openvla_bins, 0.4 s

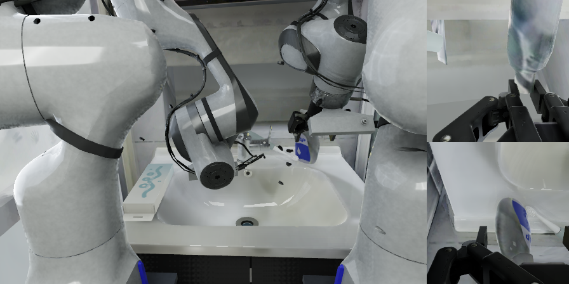R 273 -7 817, 6 58 81, -100 3 5, 89. L -30 -55 908, -11 -36 93, -99 7 -10, 22. Camera 375, -5 -94 -34

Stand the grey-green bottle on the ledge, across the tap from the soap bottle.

128 128 128 128 128 128 255 122 122 132 128 128 128 113
